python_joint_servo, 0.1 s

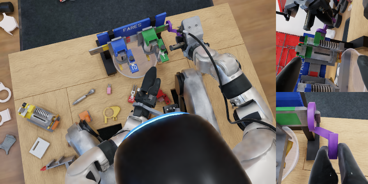R joints -34 -34 3 3 52 44 -21, 365 -221 308, 77 -4 -64, -6 -100 -2, 12. L joints -48 29 -80 5 30 26 29, 274 -89 318, 72 -69 -3, -17 -13 -98, 84. Camera 118 34 942, 21 -9 -97, -38 -92 0
right.servo_j([-0.595, -0.588, 0.046, 0.057, 0.915, 0.774, -0.359])
right.gripper.move(0.012)
left.servo_j([-0.842, 0.509, -1.395, 0.083, 0.529, 0.448, 0.511])
left.gripper.move(0.084)

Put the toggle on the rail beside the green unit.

right.servo_j([-0.526, -0.549, 0.089, 0.078, 0.794, 0.563, -0.290])
right.gripper.move(0.007)
left.gripper.move(0.085)
